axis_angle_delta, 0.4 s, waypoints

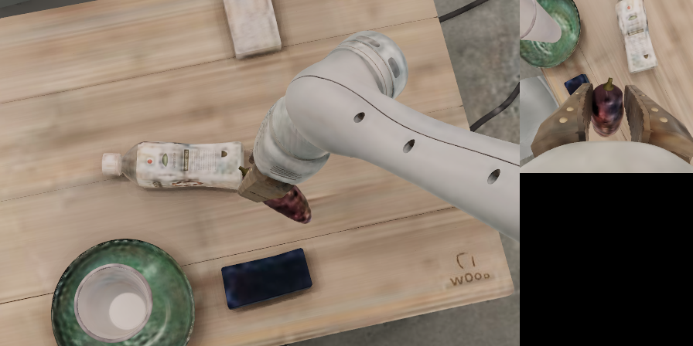R 497 -70 206, 1 38 -93, 86 -47 -19, 39. Camera 243 -11 1242, 24 -6 -97, -25 -97 0

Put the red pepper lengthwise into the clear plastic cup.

position: -4.6 10.3 4.8; rotation: 0.82 -0.41 0.40 27.5; gripper: 1.2
